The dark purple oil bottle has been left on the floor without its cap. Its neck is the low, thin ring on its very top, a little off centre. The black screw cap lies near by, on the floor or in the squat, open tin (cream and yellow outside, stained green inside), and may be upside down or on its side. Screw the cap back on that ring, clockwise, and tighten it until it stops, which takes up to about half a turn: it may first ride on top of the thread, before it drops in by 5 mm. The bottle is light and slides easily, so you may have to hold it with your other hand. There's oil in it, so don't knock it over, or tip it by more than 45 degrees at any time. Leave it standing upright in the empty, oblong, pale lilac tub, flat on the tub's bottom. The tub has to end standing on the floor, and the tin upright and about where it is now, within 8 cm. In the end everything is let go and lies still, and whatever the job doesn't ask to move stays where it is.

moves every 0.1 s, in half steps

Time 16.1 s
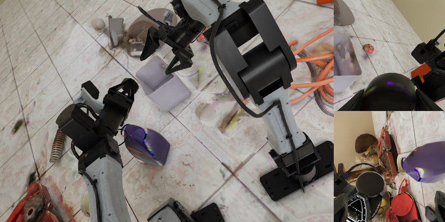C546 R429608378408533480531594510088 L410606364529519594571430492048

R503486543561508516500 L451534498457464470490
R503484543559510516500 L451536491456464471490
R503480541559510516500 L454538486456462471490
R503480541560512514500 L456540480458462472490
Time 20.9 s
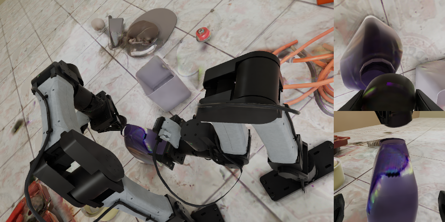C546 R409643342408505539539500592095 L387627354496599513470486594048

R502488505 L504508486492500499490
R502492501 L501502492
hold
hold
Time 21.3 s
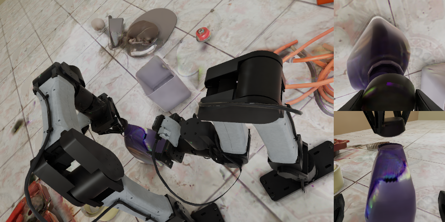C546 R409642343408503540540500592095 L388628352496599510470490595048

hold
hold
R500506500
R500506500
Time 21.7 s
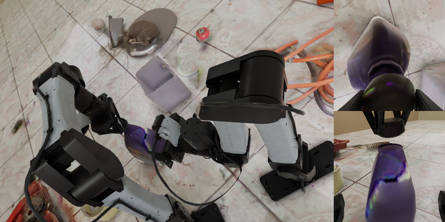C546 R409642343408504540540500592095 L388628352496599510470490595048

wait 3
R489510504499500497500 L499502502
R479516508498500495500 L498506504500500500490
R457528518495500491500 L499516502496500498490
R445534524494500489500 L500522500493500497490
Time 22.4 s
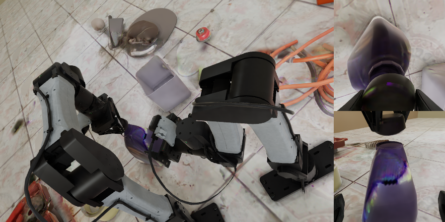C546 R405643345409506541541500591095 L388628352497600509470490595048

R453532521495498491500 L500524500493500497490
R460534515495498491500 L499526502491500496490
R466532511495498491500 L499524502493500497490
R467528509496498494500 L499524502493500497490
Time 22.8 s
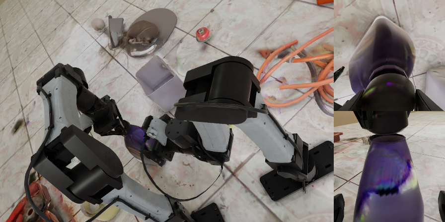C546 R399647348409510541541500591095 L388631352498600506470494595048

R472524509496498494500 L499522502493500497490
R480524506496498494500 L499518502495500498490
R482522505498498495500 L499516502
R483520503 L499516502495500498490
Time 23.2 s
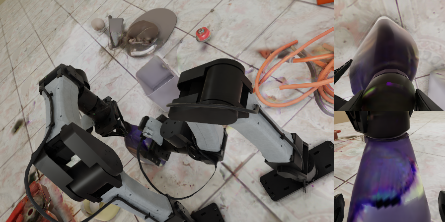C546 R396649350410512541541500591095 L388632351499600504470496595048

R482522505 L499516502
R482518505 L501516503495500498490
R486514502 L501514503
R489510500 L502512501
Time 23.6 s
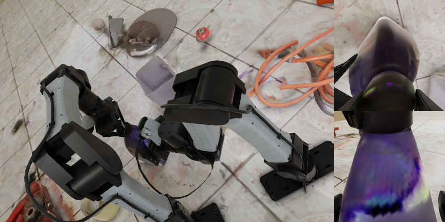C546 R394651351410513541541500591095 L388633352499600503470497595048

R492508499 L502510501
R494508499 L502510501
R495508498 L502510501
R496508498498498499460 L500510500
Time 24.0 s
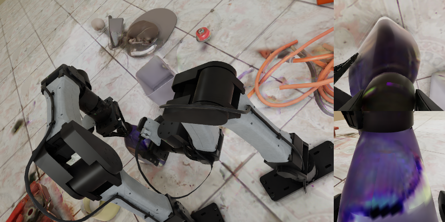C546 R393652351410513541541500591086 L388634352499600502470498595048

R496506498498498499460 L502508501
R496506498498498499476 L500506500
R497504501498500499484 L501506498
R497504501498500499485 L501506498
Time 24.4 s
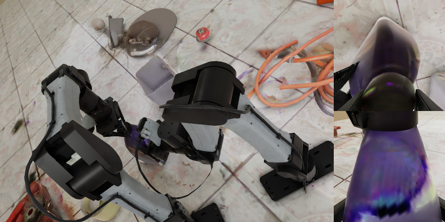C546 R393652351409514540540500592068 L388634352499600502470498595048

R499504502500500500485 L501506498
R499504502500500500486 L501506498
L503504499
hold
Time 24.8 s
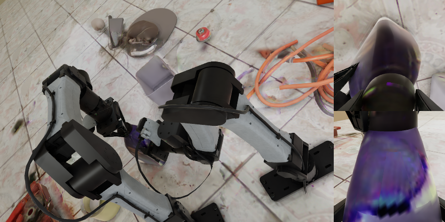C546 R393652351409513540540500592067 L387634352499600502470498595048

hold
hold
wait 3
L503500499499500497514
L503500499499500497507
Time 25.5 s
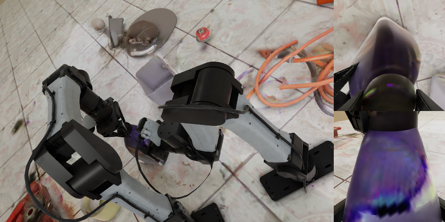C546 R392652351409513540540500592067 L388635352500600501470499595053

L501500498498500499505
R502504496 L498490499
R502504496 L498484499
R502504496 L496484498
R502504496 L496484498
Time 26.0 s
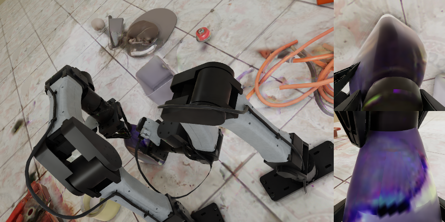C546 R392652351409513540540500592067 L388637352502600499470501595055

R502504496 L496486498503500503480
R502504496 L498486499503500503480
R502504496 L500490496501500503485
R503504497 L500502496497500501487
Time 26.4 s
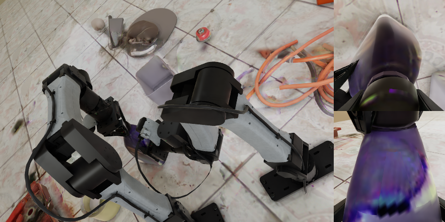C546 R392652351409513539540500592067 L388635352500600502470499595048

R503504497 L500502496498500499487
R503504499 L500502496498500499487
R503504499 L500504496
R503504499 L500504496
R503504499 L500510496496502498490
R503504499 L502516496493502497490
R503504499 L502516496493502497490
R503502499 L502518496493500497490
R503504499 L502518496493526497490
R502504501 L502518496493554497490
L499518497493590497490
L499518497493616497490
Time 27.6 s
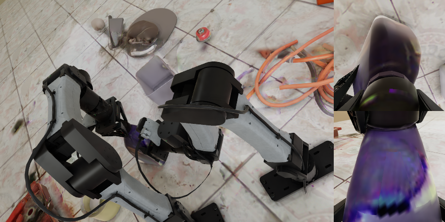C546 R392652351409513539539500592067 L388635352501600501493499600048

L499516497493632497490
L501516498493642497490
L501516498493646497490
L499516497493648497490
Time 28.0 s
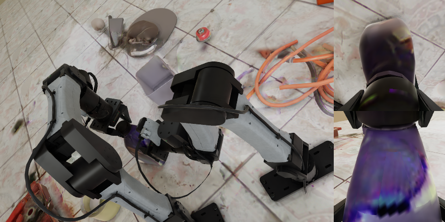C546 R392652351409513539539500592067 L388635352501600500554499584048

L498516499494650495490
L498516499495650496490
L500516500495650496490
L502516501495650496490
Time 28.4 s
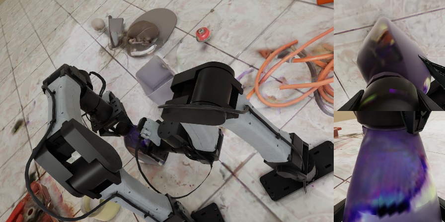C546 R392652351409513539539500592067 L387635352501600499595500530048

L502516501495610496490
L502516501495572496490
L504516502495538496490
L504514502495522496490
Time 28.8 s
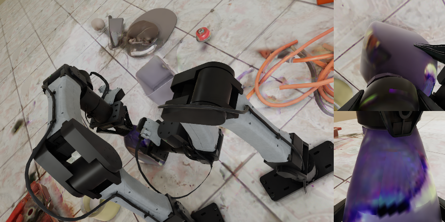C546 R392652351409513539539500592067 L387635352500600498600500495048

L502514501495512496490
L502514501495508496490
L502514501495506496490
L504510502
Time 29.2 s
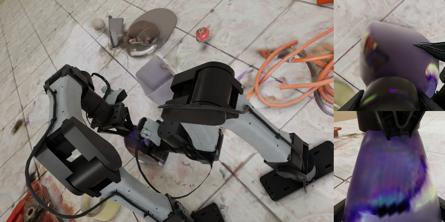C546 R392652351409513539539500592067 L387636352501600496600498490048

L504504502
L504502502
hold
L502502501501496498525
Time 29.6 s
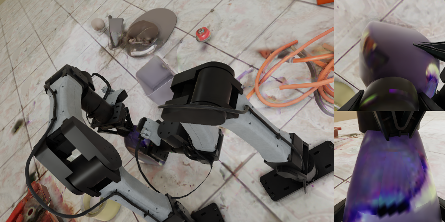C546 R392652351409513539540500592067 L387636352501600495599498490051

L500502500501496498525
L500498504504486500518
L498490514510478502500
L496478518517464506500
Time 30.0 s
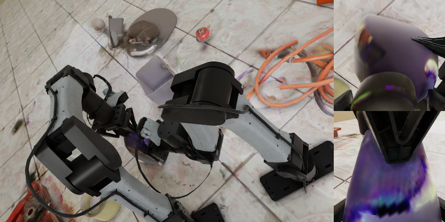C546 R392652351409513539540501592067 L388637350503600492600497495072

L494468519521454507500
L494464519523446508500
L494460519523442508500
L494462519523440508500
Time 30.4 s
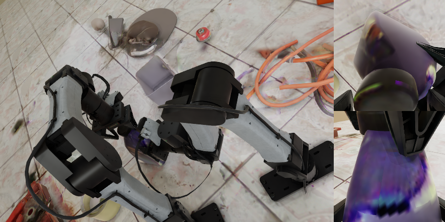C546 R392652351409513539540501592067 L388636350503600494598499517072

L493466521521438507500
L493468521521438507500
L493468521521438507500
L493468521521438507500
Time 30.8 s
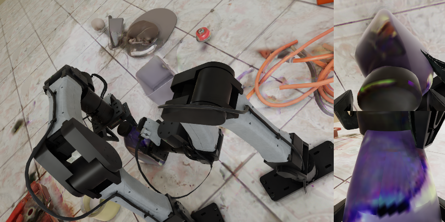C546 R392652351409513539540501592067 L388636350503600495590500543072

L491468520521438507500
L491468520521438507500
L491468520519438506500
L491470520519442506500
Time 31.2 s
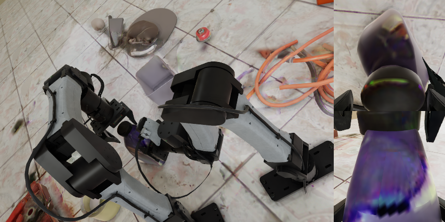C546 R392652351409513539540501592067 L389636350503600496575501566072

L491472520516446507500
L491478520515458507500
L490484517513470506500
L490486517513480506500
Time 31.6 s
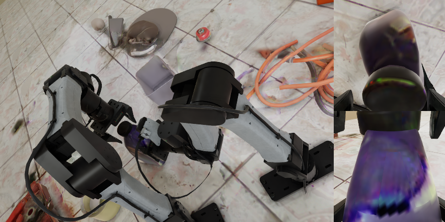C546 R392652351409513539540501592067 L389636350503600497562501579072

L490490517511488505500
L490494517509492504500
L490492517509494504500
L490492517509494504500
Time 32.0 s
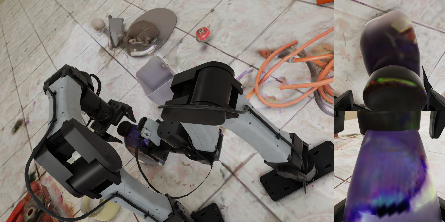C546 R392652351409513539540501592067 L389636350503600497560501580072

L490492517509494504500
L490492517509494504500
L490492517509496504500
L490492517509496504500
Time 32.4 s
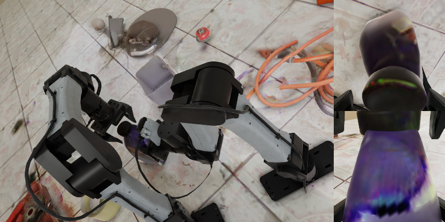C546 R392652351409513539540501592067 L389636350503600497559501581072

L491492516509498504500
L492492514507498503500
L494494508505500502500
L496496505
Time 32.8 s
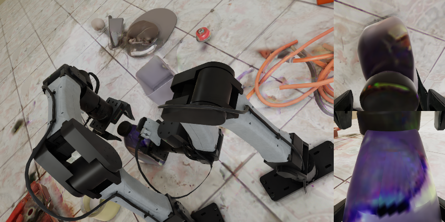C546 R392652351409513539540501592067 L388635352502600500558499581072

hold
hold
hold
hold
L501500498500500500460
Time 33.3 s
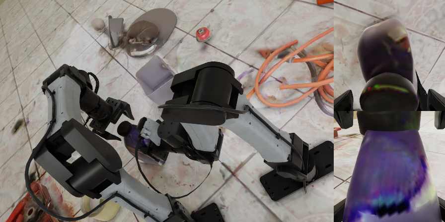C546 R392652351409513539540501592067 L388635352502600501558499581063

L501500498500500500460
L501500498500500500466
L501500498500500500473
L501500498500500500473
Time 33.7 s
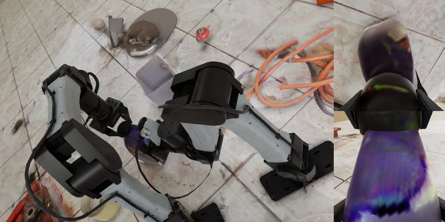C546 R392652351409513539540501592067 L388635352502600501558499581048

L501500498500500500473
hold
L501502498
L501506498496500498490
L501510498495500498490
L501512498495500498490
L501514498495500498490
L501514498495528498490
L501514498495554498490
L501514498495592498490
L501514498495618498490
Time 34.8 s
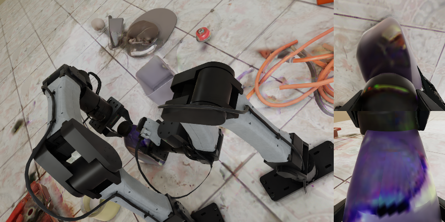C546 R392652351409513539540500592067 L387635352502600500577499564048

L501514498495638498490
L501514498495646498490
L501514498495652498490
L501514498495654498490
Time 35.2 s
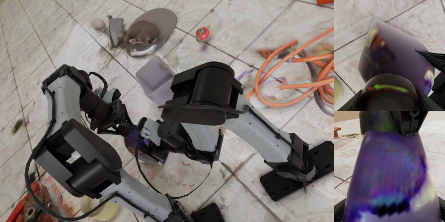C546 R392652351409513539540500592067 L387635353502600499600498503048

L501514498495656498490
L501514498495656498490
L501514498494656499490
L501514498495656498490
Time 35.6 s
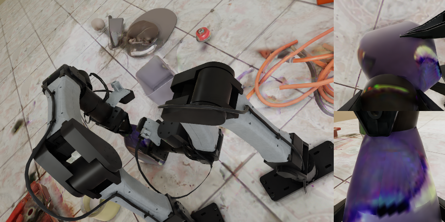C546 R392652351409513540540500592067 L387635353501600498578499438048

L501514498494618499490
L501514498492580499490
R498500495 L500514491489562500490
R497500492501492498490 L499514487488554501490
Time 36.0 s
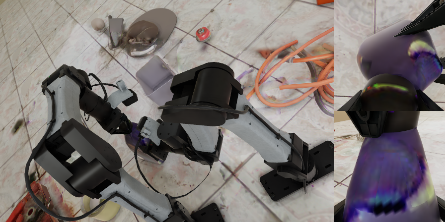C546 R393651352411512544544501590067 L388635355503600502564500423049

R496500489501492498490 L498514484488550503490
R496500489501490498490 L498514484486548502490
R496500489501490498490 L497514483486544502490
R495500487501490498490 L497512483486536502490
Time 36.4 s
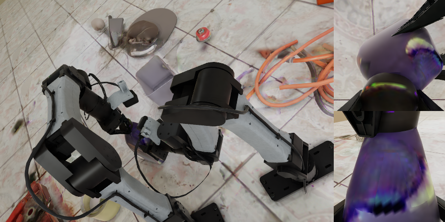C546 R393652352411513544545501589066 L388635355503600501556500417048

R495500487501490498490 L497512483488530503490
R494498489501490498490 L497512483488526503490
R494500489501490498490 L497512483488522503490
R494500489501490498490 L498512484488520503490
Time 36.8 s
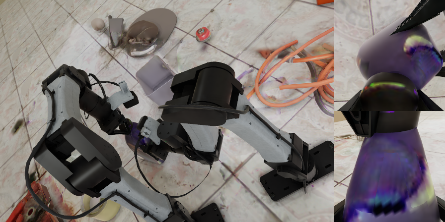C546 R393652352411513544544501590066 L388635355502600501553500415048

R496498489503492499490 L498512484488520501490
R496500489503492499490 L498512484488518501490
R496500489503494499490 L498510484488518501490
R496498489 L500510485490518502490
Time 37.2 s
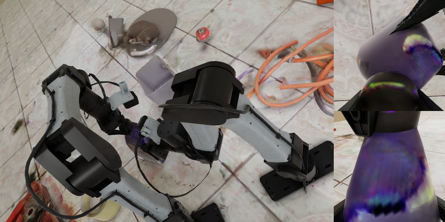C546 R393652352410513542543501590066 L387635355502600501552499415048

R498500490 L500512485490518502490
R498500495 L500512485490518502490
R498498495 L500512485490518502490
R500500496 L501506483488516501537
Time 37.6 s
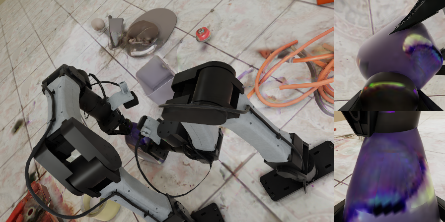C546 R393651352410513542542501591066 L387635354501600500551499414052

R500500496 L503502484488516501537
R501500498500500500533 L508492486490512498529
R505502509495508502533 L515474500499498493500
R507496514494512504522 L519448515513492491500
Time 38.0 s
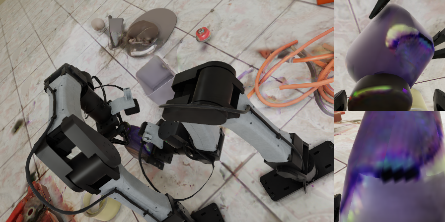C546 R393658348409523534535497594097 L386635351498599489540491409084

R501458522500516520500 L523430528522486490500
R516438518503518528500 L525428527532480482500
R533430510505516528500 L531432525540472474500
R556422497505516528500 L536440512542468464500
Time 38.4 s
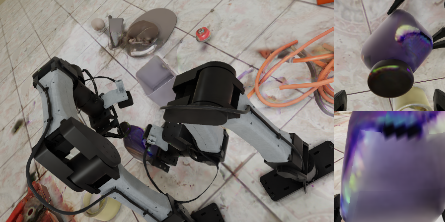C546 R398661347410526535535497594097 L386628353501600497542497409084

R563402491507514534500 L534436507546462461500
R545398498508514536500 L533440508542466466500
R533416504506514527500 L536440512542468464500
R528436506502512516500 L535440514546468461500
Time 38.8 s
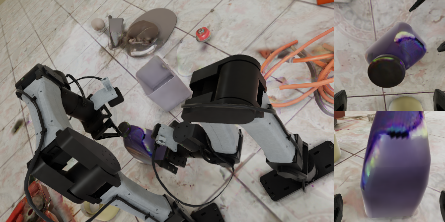C546 R406656343409523535535497594097 L387622351511599511550504414084

R509442515497512503493 L518438523550464457500
R484446526492512494493 L503432537555464457500
R466442533491514487490 L479432552559466456500
R464440536488514483494 L461432563561468457500
